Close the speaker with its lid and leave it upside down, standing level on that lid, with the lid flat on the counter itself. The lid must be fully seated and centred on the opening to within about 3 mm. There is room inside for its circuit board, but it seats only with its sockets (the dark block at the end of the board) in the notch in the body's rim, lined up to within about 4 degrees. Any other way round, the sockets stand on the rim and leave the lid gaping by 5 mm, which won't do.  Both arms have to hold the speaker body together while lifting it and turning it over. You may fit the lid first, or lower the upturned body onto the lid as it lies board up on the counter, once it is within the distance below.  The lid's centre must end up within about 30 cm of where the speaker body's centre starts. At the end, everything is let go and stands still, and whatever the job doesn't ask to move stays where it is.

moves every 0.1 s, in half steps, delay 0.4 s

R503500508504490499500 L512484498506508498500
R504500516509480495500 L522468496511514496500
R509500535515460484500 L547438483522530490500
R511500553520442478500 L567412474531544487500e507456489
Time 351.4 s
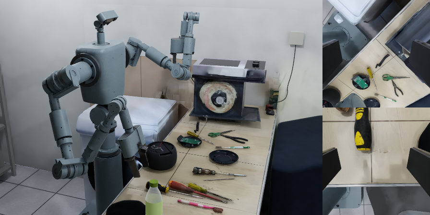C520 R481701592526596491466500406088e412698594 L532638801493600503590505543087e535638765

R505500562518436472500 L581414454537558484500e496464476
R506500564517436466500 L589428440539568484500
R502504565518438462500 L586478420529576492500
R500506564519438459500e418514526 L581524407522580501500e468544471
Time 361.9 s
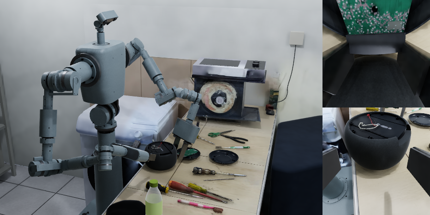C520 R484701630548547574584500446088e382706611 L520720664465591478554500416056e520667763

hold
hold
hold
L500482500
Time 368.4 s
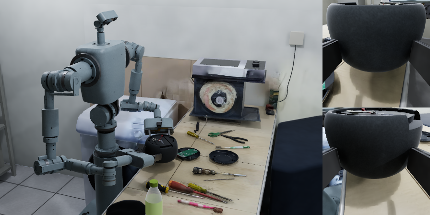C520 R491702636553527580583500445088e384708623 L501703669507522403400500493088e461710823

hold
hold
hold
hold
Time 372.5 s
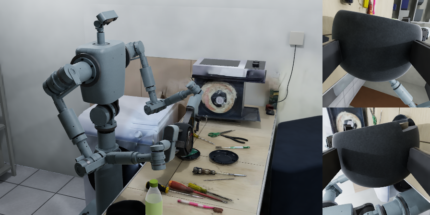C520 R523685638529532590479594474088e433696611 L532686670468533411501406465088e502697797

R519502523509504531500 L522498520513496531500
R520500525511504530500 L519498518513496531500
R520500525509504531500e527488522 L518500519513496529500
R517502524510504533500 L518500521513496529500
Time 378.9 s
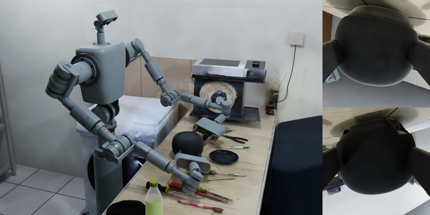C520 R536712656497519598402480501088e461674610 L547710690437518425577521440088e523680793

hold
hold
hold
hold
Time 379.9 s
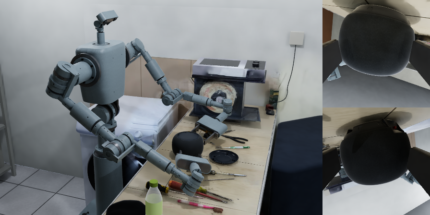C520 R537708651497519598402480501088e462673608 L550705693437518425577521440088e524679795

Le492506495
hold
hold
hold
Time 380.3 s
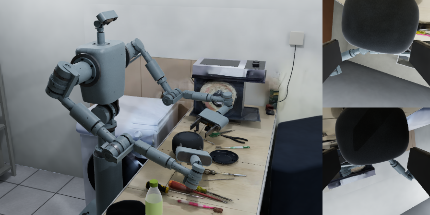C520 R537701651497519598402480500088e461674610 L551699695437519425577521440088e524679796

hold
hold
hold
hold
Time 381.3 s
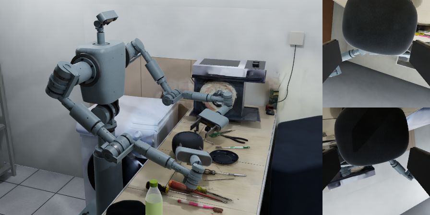C520 R537701651497519598402480500088e461674610 L551699695437519425577521440088e524680795

done
